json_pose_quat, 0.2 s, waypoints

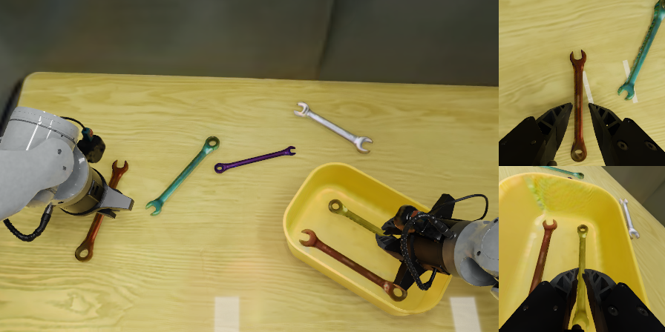R 377 -195 24, 43 41 -81, 82 -55 16, 11. L 430 253 15, 16 -6 -99, -27 -96 1, 26. Camera 105 19 805, 45 0 -89, -1 -100 0
{"right": {"position": [0.377, -0.195, 0.024], "rotation": [0.077, -0.828, -0.466, -0.302], "gripper": 0.011}, "left": {"position": [0.430, 0.253, 0.015], "rotation": [0.017, 0.987, -0.137, 0.085], "gripper": 0.026}}

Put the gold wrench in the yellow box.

{"right": {"position": [0.377, -0.195, 0.019], "rotation": [0.076, -0.830, -0.462, -0.302], "gripper": 0.000}, "left": {"position": [0.432, 0.255, 0.012], "rotation": [0.016, 0.987, -0.136, 0.085], "gripper": 0.027}}
